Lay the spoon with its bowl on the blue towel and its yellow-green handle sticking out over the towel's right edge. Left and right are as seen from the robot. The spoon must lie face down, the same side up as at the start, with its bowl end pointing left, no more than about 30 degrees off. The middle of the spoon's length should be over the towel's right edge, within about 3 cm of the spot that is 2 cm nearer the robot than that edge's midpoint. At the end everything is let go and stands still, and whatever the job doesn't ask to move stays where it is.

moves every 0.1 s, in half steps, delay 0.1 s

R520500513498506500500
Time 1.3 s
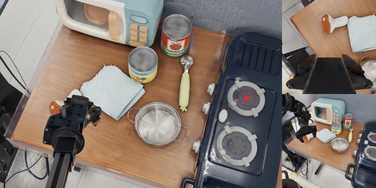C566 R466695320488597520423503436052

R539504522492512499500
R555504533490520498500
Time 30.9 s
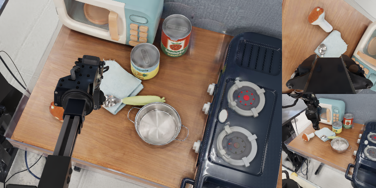C566 R474688341498595532511532406049

hold
hold
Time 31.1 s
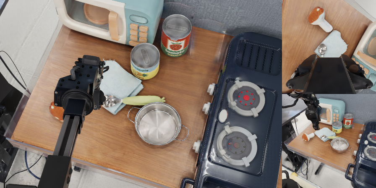C566 R474688341498595532511532406049

hold
hold
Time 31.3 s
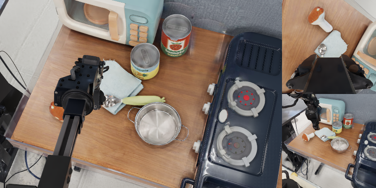C566 R474688341498595532511532406049

done
